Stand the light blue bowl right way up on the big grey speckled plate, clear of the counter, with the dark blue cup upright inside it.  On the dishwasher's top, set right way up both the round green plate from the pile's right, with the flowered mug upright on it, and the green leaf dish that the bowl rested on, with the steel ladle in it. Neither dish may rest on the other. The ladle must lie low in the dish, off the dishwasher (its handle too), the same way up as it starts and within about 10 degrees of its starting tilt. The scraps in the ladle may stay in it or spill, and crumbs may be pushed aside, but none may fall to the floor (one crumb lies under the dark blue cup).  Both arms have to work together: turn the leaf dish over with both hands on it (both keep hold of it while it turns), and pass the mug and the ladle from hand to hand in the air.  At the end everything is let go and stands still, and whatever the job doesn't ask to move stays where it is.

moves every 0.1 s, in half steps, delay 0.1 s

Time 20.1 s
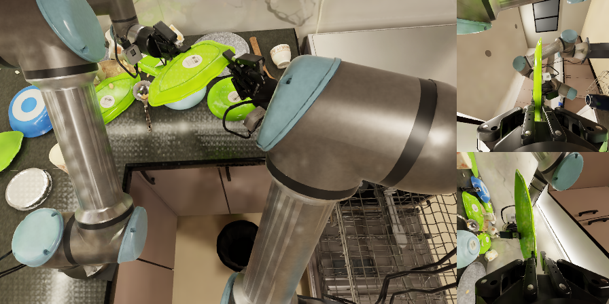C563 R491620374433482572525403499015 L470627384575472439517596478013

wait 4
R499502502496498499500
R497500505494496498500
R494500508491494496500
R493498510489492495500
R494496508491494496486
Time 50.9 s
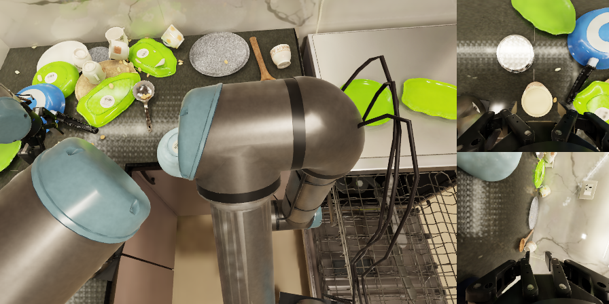C563 R505669365510520597487403521036 L369672343501600500498500600087

R397568342581460558500
R384578336582456547505
R376588333583452535505
R364600350581454521505
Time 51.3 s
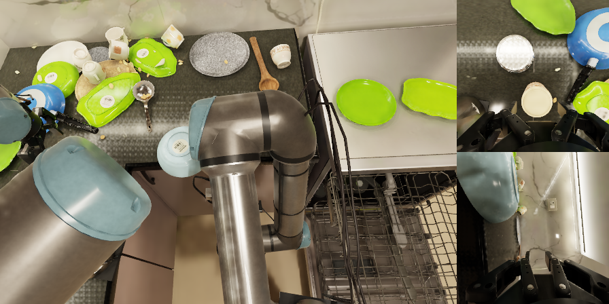C563 R493676349494487599511401488036 L369672343501600500498500600087

R356612372577458509505
R360610400570464499500
R367606424562472493500
R395586447547480492500
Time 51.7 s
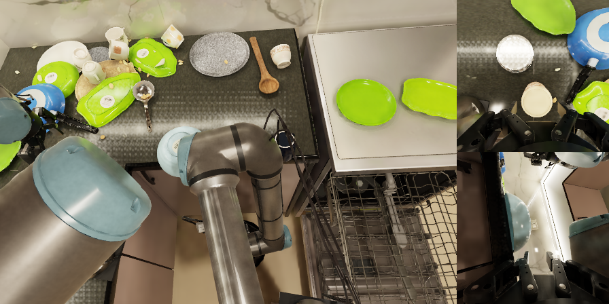C563 R476688333478456587521411460041 L369672343501600500498500600087

R418566463535486493500
R448544477522490496500
R469526488512494497500
R483514493507498497500
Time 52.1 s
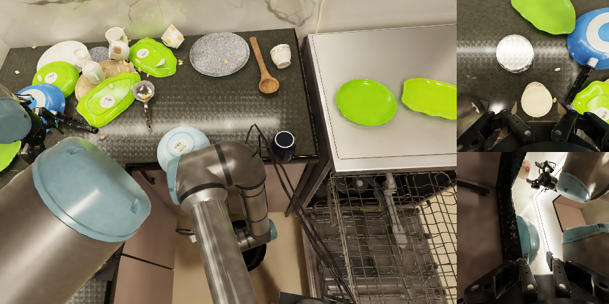C563 R465696328471443577522418447041 L369672343501600500498500600087

R492508497
R497506498
R498504499
hold
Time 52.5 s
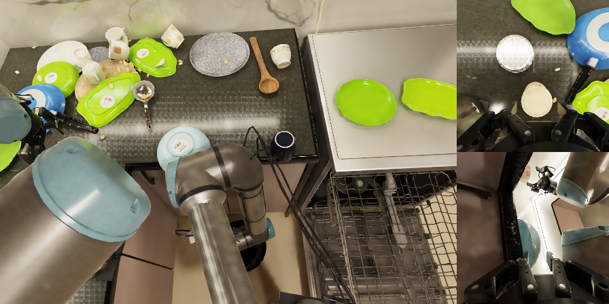C563 R463698328470441575522419445041 L369672343501600500498500600087

hold
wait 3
R495496504499502502500 L500510500
R487492508499504502500 L500520500
R478484516500508500500 L500544500
